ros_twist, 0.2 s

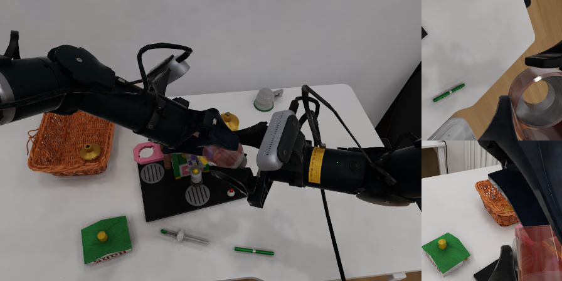R 279 -59 295, 46 83 -31, 89 -45 11, 58. L 286 -42 313, -2 -75 -66, -41 -59 69, 66. Camera 8 -5 695, 60 -7 -80, -11 -99 0

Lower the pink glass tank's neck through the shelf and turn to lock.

right_twist: {linear: {x: 0.000, y: 0.000, z: 0.000}, angular: {x: 0.00, y: 0.00, z: 0.00}}
right_gripper: {position: 0.017}
left_twist: {linear: {x: 0.004, y: -0.001, z: -0.001}, angular: {x: 0.00, y: 0.00, z: 0.00}}
left_gripper: {position: 0.065}
